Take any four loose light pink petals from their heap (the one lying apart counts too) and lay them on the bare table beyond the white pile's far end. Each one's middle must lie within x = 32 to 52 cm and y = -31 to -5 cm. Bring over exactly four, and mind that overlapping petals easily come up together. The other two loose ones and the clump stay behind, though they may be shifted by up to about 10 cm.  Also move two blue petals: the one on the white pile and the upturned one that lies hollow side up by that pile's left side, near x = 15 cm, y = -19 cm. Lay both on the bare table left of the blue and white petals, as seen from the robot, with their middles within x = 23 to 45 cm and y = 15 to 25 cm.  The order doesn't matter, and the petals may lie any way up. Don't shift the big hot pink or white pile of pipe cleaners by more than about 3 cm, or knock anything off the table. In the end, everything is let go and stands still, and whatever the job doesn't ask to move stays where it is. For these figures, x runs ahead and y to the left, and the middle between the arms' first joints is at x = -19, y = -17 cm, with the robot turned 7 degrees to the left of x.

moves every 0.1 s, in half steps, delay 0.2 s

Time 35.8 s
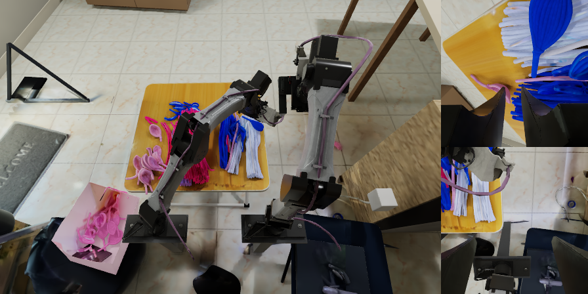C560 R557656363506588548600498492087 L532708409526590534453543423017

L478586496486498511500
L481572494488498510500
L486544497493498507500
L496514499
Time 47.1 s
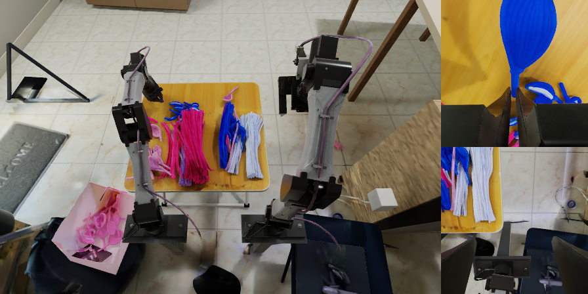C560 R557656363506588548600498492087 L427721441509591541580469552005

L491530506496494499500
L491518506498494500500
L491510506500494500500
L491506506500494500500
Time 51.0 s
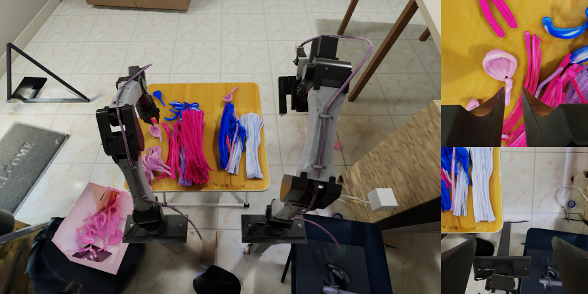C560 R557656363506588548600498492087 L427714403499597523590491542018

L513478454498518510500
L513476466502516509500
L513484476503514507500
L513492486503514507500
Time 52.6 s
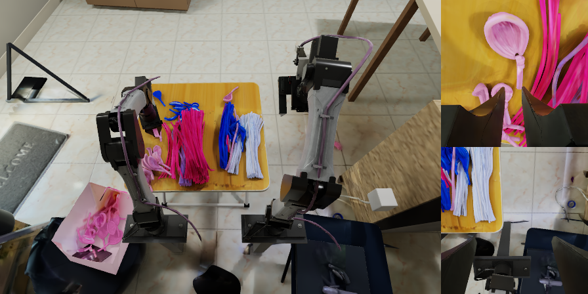C560 R557656363506588548600498492087 L430718392494598518595499533018

L506488501
L502492500
L500496500
hold
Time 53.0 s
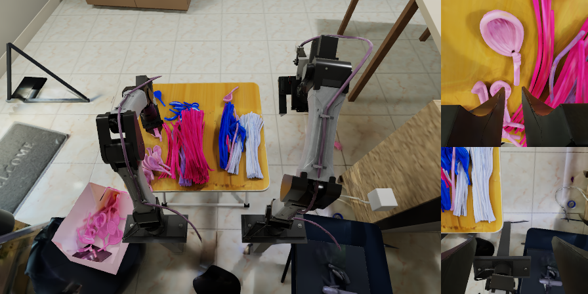C560 R557656363506588548600498492087 L431716393494598520595499530018

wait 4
L504518501
L508532500
L509538498
L508542491
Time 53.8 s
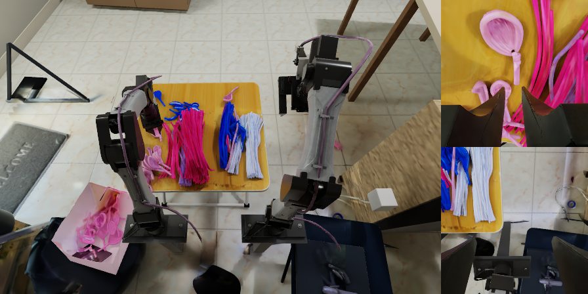C560 R557656363506588548600498492087 L431716393494597522595499530018

L505542497
L503544496
L503546494494500499500
L502546490492500500500
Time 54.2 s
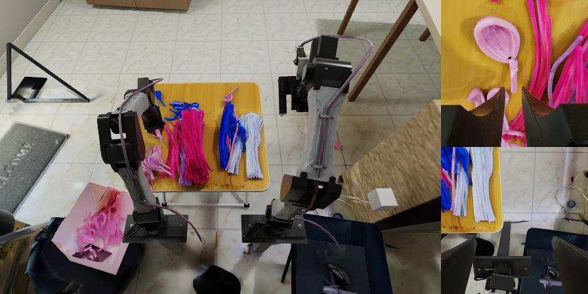C560 R557656363506588548600498493087 L431719394494597524596499529018

L502548488490500500500
L502550490490498500500
L502552492490498500500
L502548490490498500500
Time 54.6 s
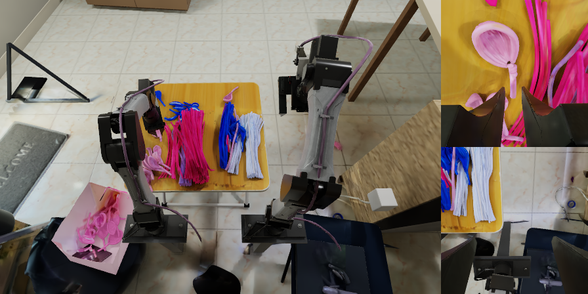C560 R557656363506588548600497493087 L431721395494597524596498529018

L502542490490498500500
L502536488492498498500
L500534490492498498500
L500534488492498500500
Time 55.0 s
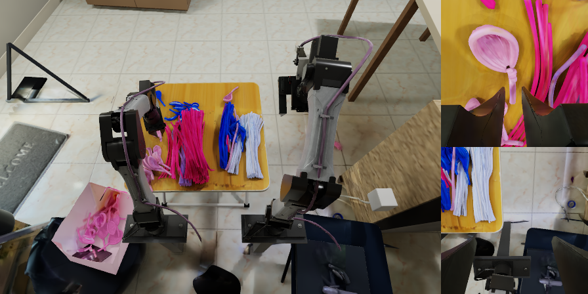C560 R557656363506588548600497493087 L432722395494597524596499529018

L500532488492498500500
L500528490492498498500
L501518494
L500508500
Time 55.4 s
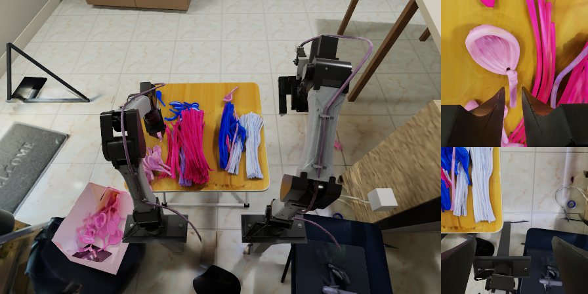C560 R557656363506588548600497493087 L432725394494598521596499529018

hold
hold
hold
L500500500500500500495
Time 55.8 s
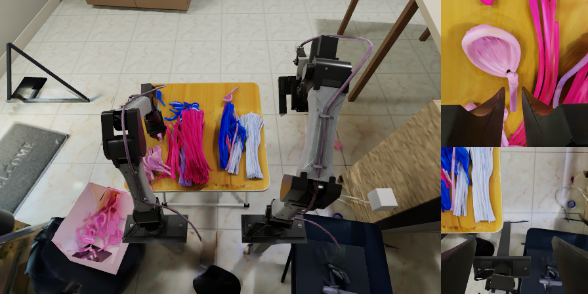C560 R557656363506588548600497493087 L432727393495598520596499529018

L500500500500500500495
L500500500500500500494
L500500500500500500495
L500500500500500500495
L500500500500500500495
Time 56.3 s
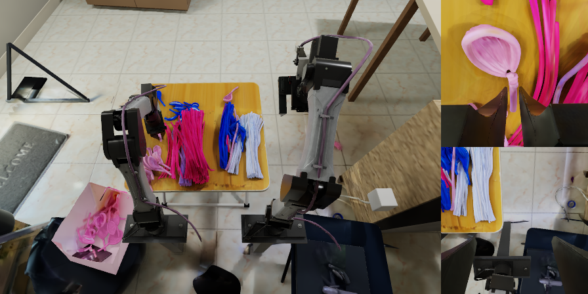C560 R557656363506588548600497493087 L432727393495598520596499529012

L500500500500500500495
L500500500500500500495
L500500500500500500495
hold
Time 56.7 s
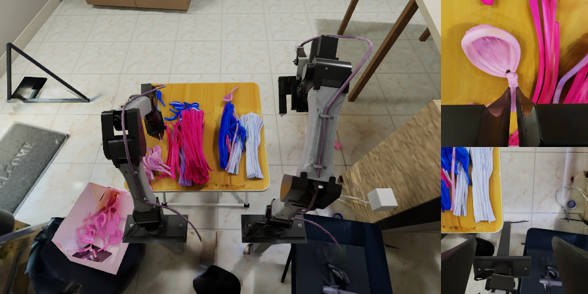C560 R557656363506588548600497493087 L432727393495598520596499529005

L500500500500500500507
L500482498
L501466496
L501446496
L502426502
L499402516510500502500
L498382532518500501500
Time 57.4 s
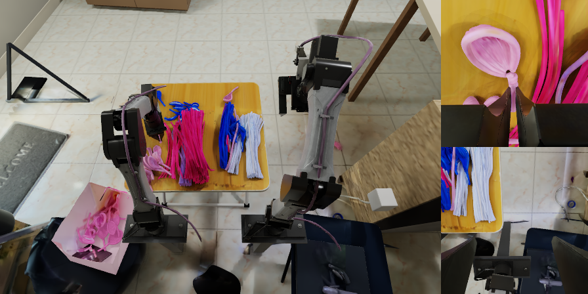C560 R557656363506588548600497493087 L432726389495599512596501529005

L499376536522500502500
L498382530520500502500
L499412524518500501500
L500438522516500501500
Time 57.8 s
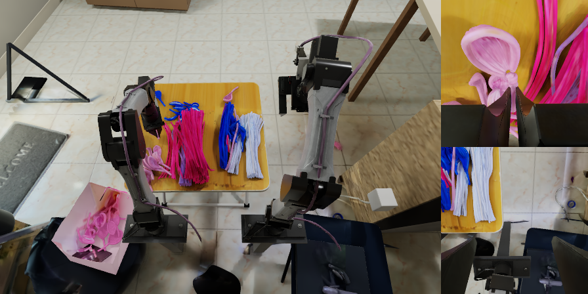C560 R557656363506588548600497493087 L432715390495599513596501529005

L500452518514500501500
L501454516514500501500
L500454518514500501500
L499454518514500501500
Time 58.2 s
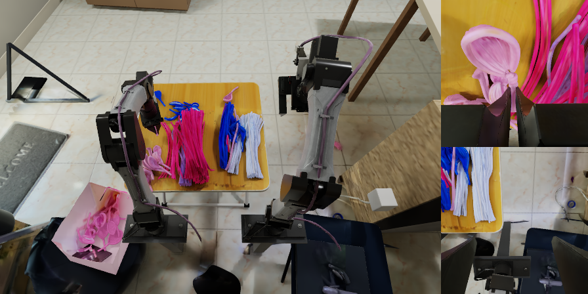C560 R557656363506588548600497493087 L432712391495599514596501530005

L499460514512500502500
L500474508508502502500
L500490502
L500500500
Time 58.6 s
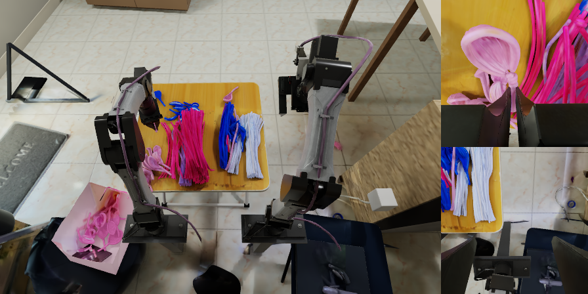C560 R557656363506588548600497493087 L432706393495598519595499530005

hold
hold
hold
hold
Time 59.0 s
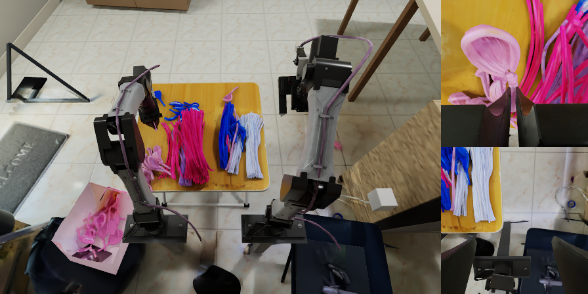C560 R557656363506588548600497493087 L432705393495598520596499530005

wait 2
L500504500
L500504500
L500504500
L500504500
L500504498
L500504498
L500504500
L500504498
L500504498
L517484509501502496500
L531466518502506492500
L550456536504508489500
L561458542505508487500
L571470544503508484500
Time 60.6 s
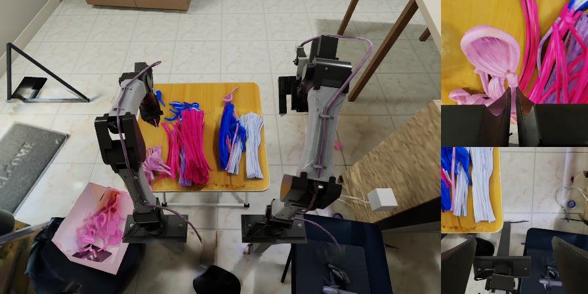C560 R557656363506588548600497493087 L435700395496598521597499526005

L575478545503506482500
L577486546504504480500
L579492546504504480500
L581498544502504480500
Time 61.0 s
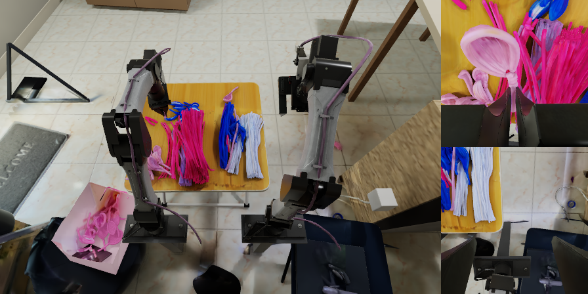C560 R557656363506588548600497493087 L444695402501597524598494519005

L581502544501502482500
L581504544500502482500
L581506544500502482500
L581508544501502482500
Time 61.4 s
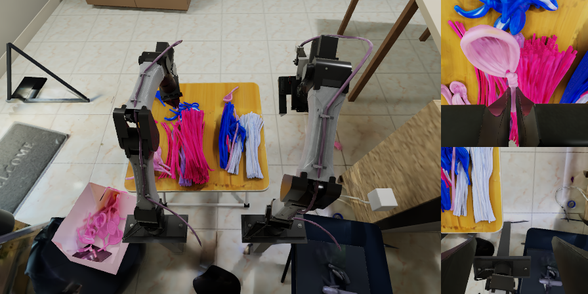C560 R557656363506588548600497493087 L456693410509596526598487514005

L581508544501504482500
L581510542506504481500
L581516544510504480500
L579522544510504478500
